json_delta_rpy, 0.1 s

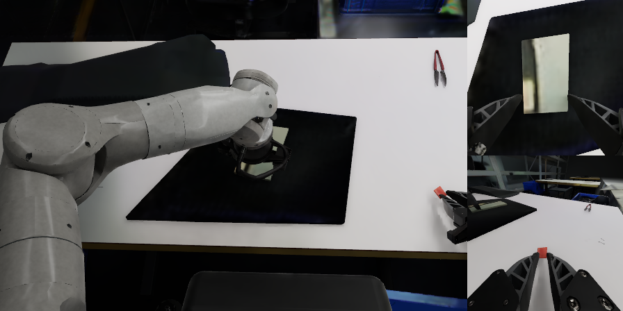R 404 -333 30, 75 43 -50, 50 -87 -1, 16. L 481 45 31, 16 -4 -99, -29 -96 -1, 81. Camera 5 8 868, 51 8 -86, 5 -100 -7

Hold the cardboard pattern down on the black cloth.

{"right": {"grip": 0.00}, "left": {"grip": 1.00}}
